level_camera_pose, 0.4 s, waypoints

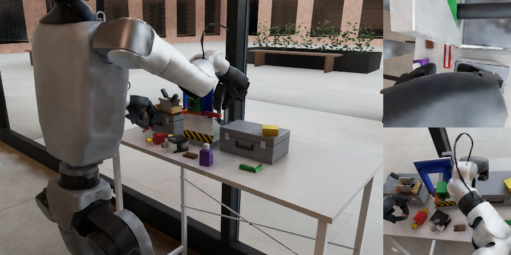R 89 237 955, -31 95 -1, 55 18 81, 31, tips -25 67 129, -26 107 126, -56 47 56. L -147 333 1071, 40 84 -35, 76 -9 64, 9, tips 9 71 122, 6 83 127, 44 34 51. Camera 381, 0 30 95, 100 0 0
R522559489469595499555518581031t500500500i500500500m500500500 L463583518540584465576491564009t500500500i500500500m500500500

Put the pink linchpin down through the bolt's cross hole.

R522559489469595499555519581029i500501500 L469575517577551461542505590000
